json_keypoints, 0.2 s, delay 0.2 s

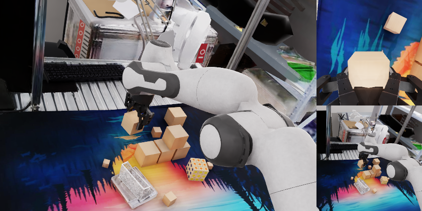R 784 -7 62, 0 1 -100, -96 -29 0, 57. Camera -23 490 822, 67 -48 -57, -38 -88 29
{"arm": {"points": [783.9, -7.6, 182.4, 820.9, 4.2, 62.6, 747.7, -18.2, 62.3]}}

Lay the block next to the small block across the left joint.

{"arm": {"points": [715.8, -10.3, 247.3, 733.4, -6.8, 127.3, 697.5, -13.8, 127.4]}}
